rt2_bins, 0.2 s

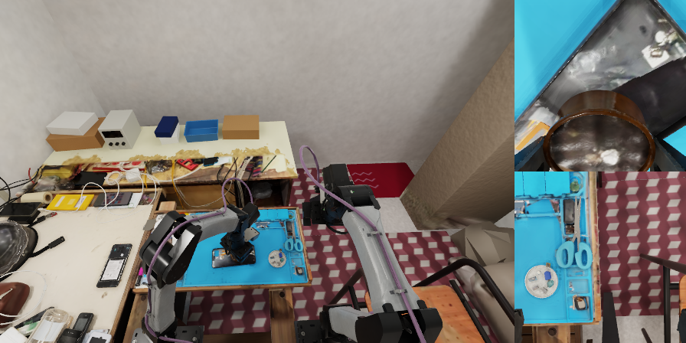R 268 -240 260, 39 0 -92, -4 -100 -2, 90. L 263 43 33, -4 5 -100, -70 -72 -1, 56. Camera -123 -26 888, 69 -2 -72, -4 -100 -1

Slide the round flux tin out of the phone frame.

0 126 142 109 131 134 116 0 136 143 132 128 128 128 112
